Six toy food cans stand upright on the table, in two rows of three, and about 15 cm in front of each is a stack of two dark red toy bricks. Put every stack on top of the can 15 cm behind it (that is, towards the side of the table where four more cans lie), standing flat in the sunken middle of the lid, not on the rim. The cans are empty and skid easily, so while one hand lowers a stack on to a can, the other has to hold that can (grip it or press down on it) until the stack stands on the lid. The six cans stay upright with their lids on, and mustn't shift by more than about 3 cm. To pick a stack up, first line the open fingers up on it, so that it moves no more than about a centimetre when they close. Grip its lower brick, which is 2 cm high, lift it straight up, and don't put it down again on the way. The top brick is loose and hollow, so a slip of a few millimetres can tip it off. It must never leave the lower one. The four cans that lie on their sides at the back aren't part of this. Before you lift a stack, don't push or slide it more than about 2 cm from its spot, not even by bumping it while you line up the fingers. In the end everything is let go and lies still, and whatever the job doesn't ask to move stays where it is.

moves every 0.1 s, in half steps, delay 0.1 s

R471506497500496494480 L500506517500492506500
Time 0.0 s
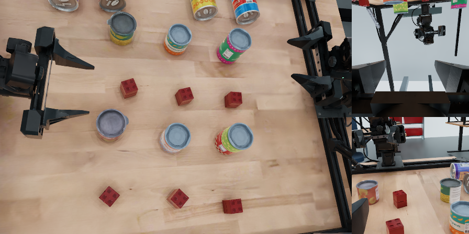C568 R598628320400500503503503600080 L497633293600506497503492600080

R440512493502490487480 L501512532498482511500
R414518490503484480487 L502518552496470518500
R433520492502488482500 L501510538496480512500
R416532491502486476500 L501512544496476514500
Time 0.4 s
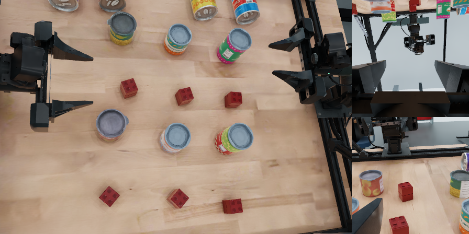C568 R584632318401513495495502600060 L497635301598516512488494599080

R388540489504482469500 L501518557492468520500
R366542486506476464500 L501522574491458522500
R368546485510476462500 L499524577489458523500
R368548487510476462500 L501522576486460522500
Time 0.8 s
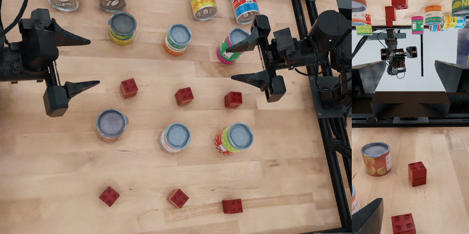C568 R560641316409538483482501598060 L497640314589531533466496594080

R370552487510478462500 L501524574484458521500
R370552487513478464500 L501530574484458521500
R375552487513478466500 L499534570483460519500
R379552488514478467500 L499534564483464517500
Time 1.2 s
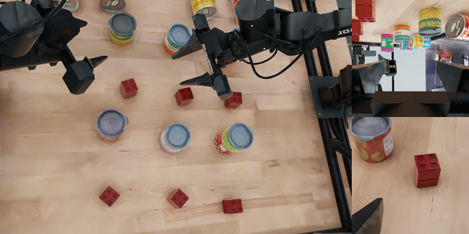C568 R534652314425561475468499595060 L497647329570549552441499581080

R409546490510484475500 L501530544487474511500
R440542493509488482500 L501528532492482507500
R471524497504494492500 L501516515497492503500
R493508498 L501506504
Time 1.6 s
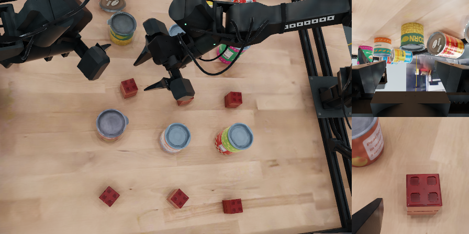C568 R521661313437572472459499591060 L497652335559556558430500572080

hold
hold
hold
hold
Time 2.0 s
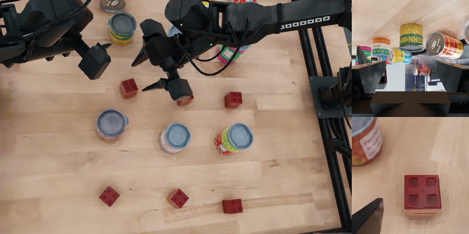C568 R521661313436572472459499591060 L497652335559556558430500572080

R494518496
R487534492
R481550488
R476558487
R480548490499498498490
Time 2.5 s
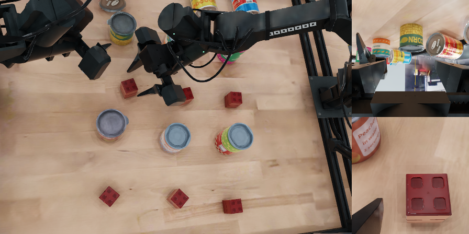C568 R518670311436572472459499591060 L497652335559556558430500572080

R485534495499498498490
R492514496500500500460
R497504499500500500465
R500500500500500500477
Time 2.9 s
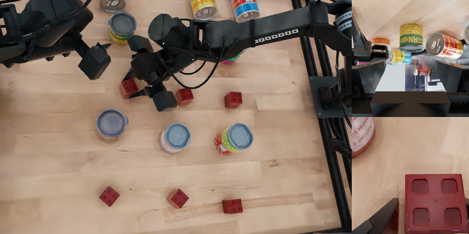C568 R516674310437572472459500591031 L497652335559556558430500572080

R500500500500500500486
R502500499500500500486
R500500500500500500486
R500478500
R502458499
R505430515
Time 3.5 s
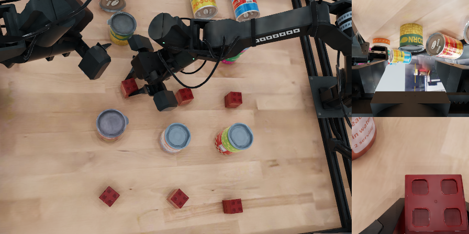C568 R516671310437572471459500591031 L497652335559556558430500572080

R509414531
R516428571 L514508514
R522452598 L529516528
R527468613502500499490 L547534543
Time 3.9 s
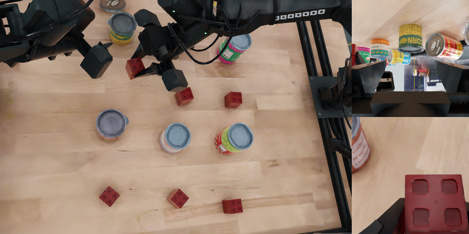C568 R519657323437572471459500591031 L499654338559556558430501571080

R527472613 L558552550
R525478606 L554562551
R524486604 L545566543
R518506576501502502490 L532554531
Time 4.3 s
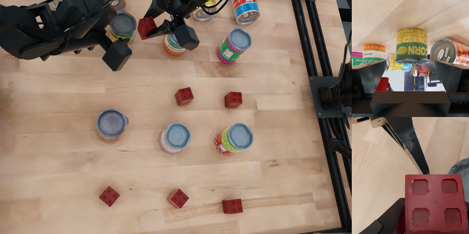C568 R524652345437572472459500591031 L510665348559556558430501571080

R512518547 L523538522
R503516516 L512516511502502499471
R500506506 L504506501500502500471
L499502498500500500481
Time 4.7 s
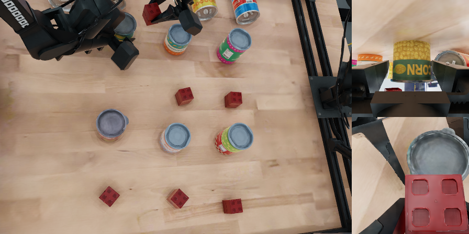C568 R526655351436572472460500592031 L513670351560556558430501572059

L499502498500500500492
L499504498498500501492
L499502498498500501492
hold
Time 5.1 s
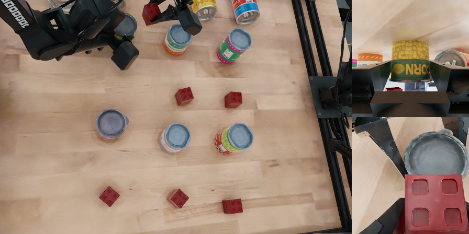C568 R526655351436572472460500592031 L513670350560556558430501571059

hold
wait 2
R480500497
R461500491
R442502486
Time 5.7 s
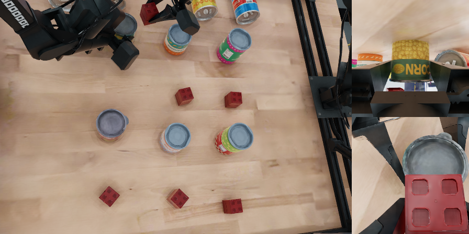C568 R520655350436572472459499591031 L513670350560556558430501571059

R435506489
R448512491
R466516493
R485520499
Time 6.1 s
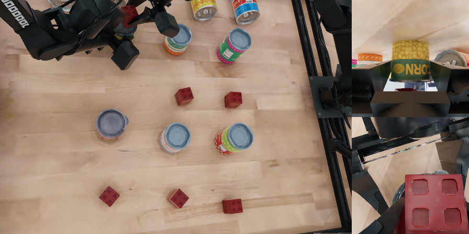C568 R511657348436572472459499591031 L513670350560556558430501571059

R494516500
R500514500
R500514500
R500514500
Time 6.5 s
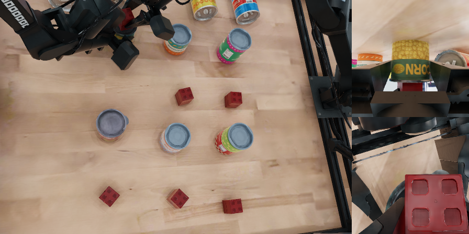C568 R511661348437572472459500591031 L513670350560556558430501571059

R500512500
R500508500
hold
hold
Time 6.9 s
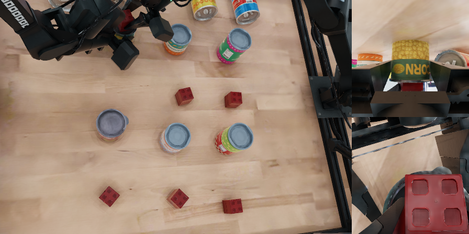C568 R511662348436572472459499591031 L513670350560556558430501571059

hold
R500502500502498499514
R500500500502498499510
R500502500500500500507
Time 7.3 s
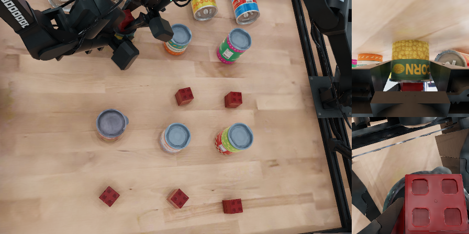C568 R511662348437572472459499591040 L513670350560556558430501571059

hold
hold
hold
R510478503 L500500500500502500521
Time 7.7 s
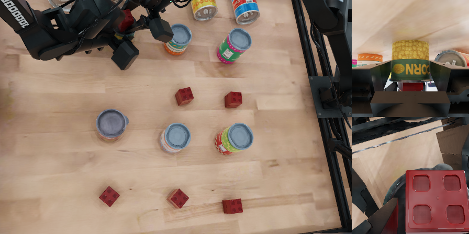C568 R511663348437572472459499591040 L513670350560556558430501571059

R520456508 L500500500500500500521
R533428516500500500514 L500500500500500500515
R540412518500500500514 L503496501
R556432491500502500515 L490476491
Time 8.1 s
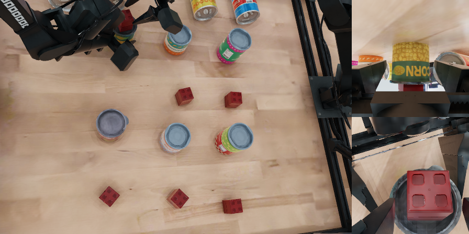C568 R516650351437572472459500591052 L513670350560556557430501572078

R570460463500504500507 L478458480
R577504435 L461432463
R577528424500504500500 L449414452
R573542419500506500500 L469414443
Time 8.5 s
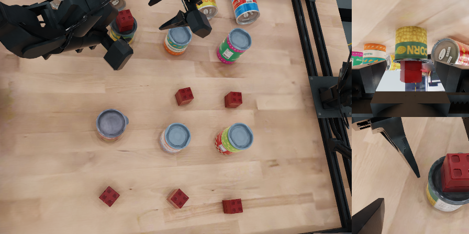C568 R531647339436572473461499592059 L506657344560556557430501572078

R571544420500506500500 L495424438
R571546420500506500500 L550450438500498500500
R571548420500506500500 L591476438
R568548423 L607490443499496498500
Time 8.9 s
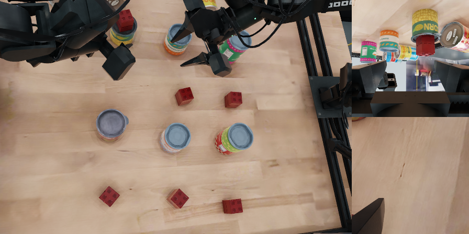C568 R545655323435572476464499593059 L514647331559556557430500572078

R565544426497504499500 L604496446
R548534445 L579500459
R535526460500504500500 L558498471
R517512483 L530500487
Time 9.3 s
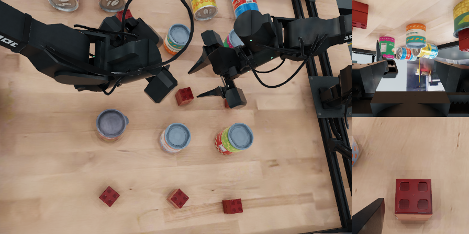C568 R556662311435572477466500594059 L531647323559556558429501571078

R506504494 L509500497
hold
hold
hold
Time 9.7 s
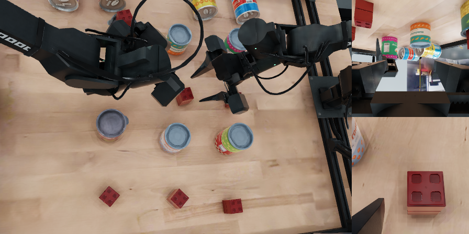C568 R557662310435572478467499594059 L532647322558556558429500571078

hold
R493516498
R485530495
R479544495
R474550492
R479542495498502501491
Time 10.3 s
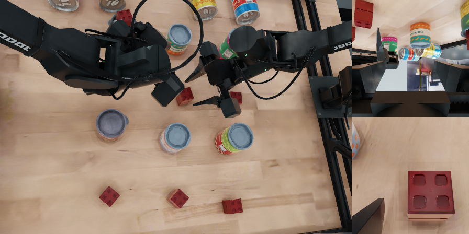C568 R552672309435572478467499594058 L532647322558556558429500571078

R485530495498502501491
R491514499500502500460
R496504501500500500465
R498498501500500500477
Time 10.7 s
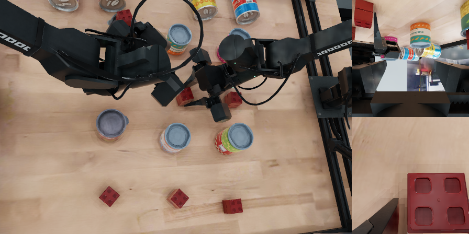C568 R551674308434572478468499595031 L532647322559556558429500571078

R500500500500500500486
R500500500500500500486
R500500500500500500486
R500476500
R500452500
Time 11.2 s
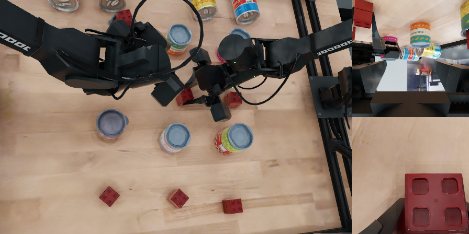C568 R551673308435572478468500595031 L532647322559556558429500571078

R504428524500494500490
R510416545500488500490
R517432583503478501490 L512506511500486500500
R521454607503470501490 L520514521500472500500
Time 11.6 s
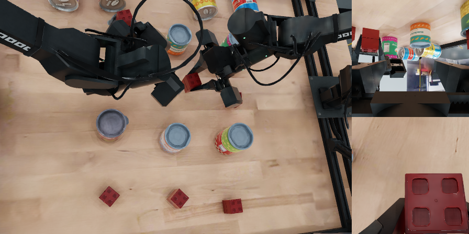C568 R553659317437572473461500592031 L533647323557556560427500569078

R524470623503466501490 L532520535499456498500
R524474623502466499490 L539528544498448501500
R524484617502466499490 L543532550498442501500
R523490613500468500490 L542536553500442500500
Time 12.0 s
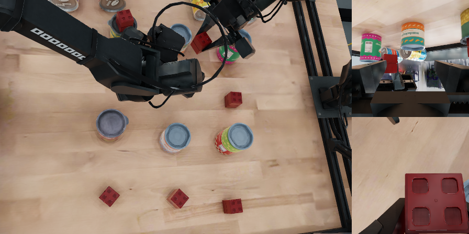C568 R558654342445573459440499580031 L540652331533557575408500540078

R517506583500476500490 L537538551499450498500
R511516555501484502490 L534540547499456498500
R502514523500492500490 L523554553500474500500
R501504508 L514566559501488502500
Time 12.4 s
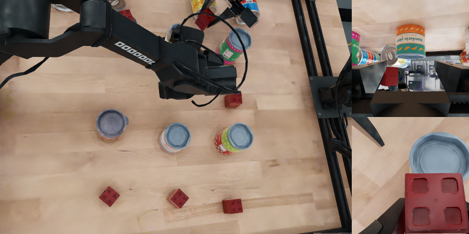C568 R560656354450572452430500572031 L547663343509556582401501510078

L509560550
L506542536
L502520518499500498472
L499508504500502500472
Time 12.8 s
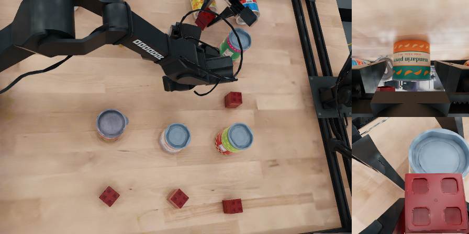C568 R560656354451572452430500571031 L548670349508557582400500510068

L500504500500500500482
L501502497500500500491
L500500500500500500491
L500500500500500500491
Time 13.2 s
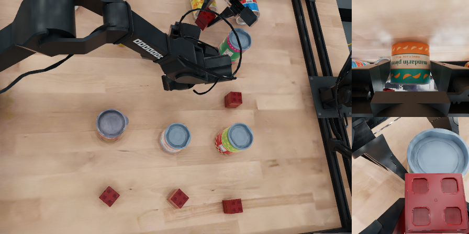C568 R560656354451572452430500571031 L548670349508556582400501510060

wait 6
R482500491
R465500478
R444502469
R439506464
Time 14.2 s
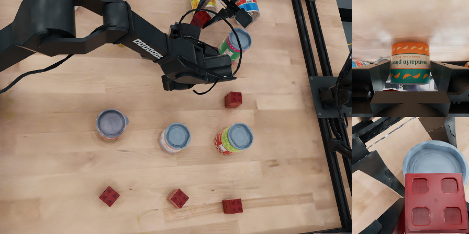C568 R554656351451572452430500572031 L548670349508556582400501510060

R452514472
R469518483
R485518495
R496516499
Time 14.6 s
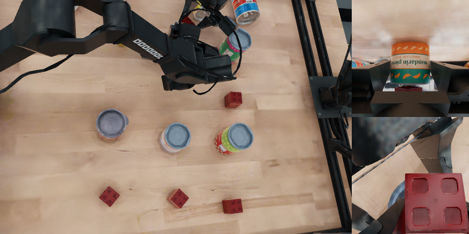C568 R547659346451573452430500572031 L548670349508556582400501510060

R500514500
R500516500
R500514500
R500514500
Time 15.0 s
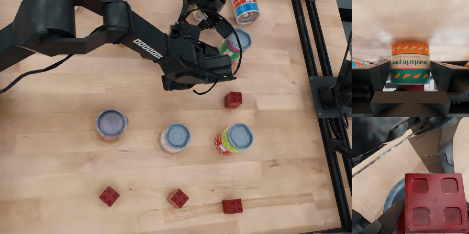C568 R547662346451573452430500572031 L548670349508556582400501510060

R500508500
hold
hold
hold
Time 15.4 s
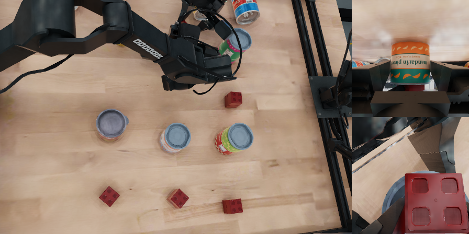C568 R547662346450572452430500572031 L548670349508556582400501510060

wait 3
R502502499500500500514
R502502499500500500511
R500502500500500500508
hold
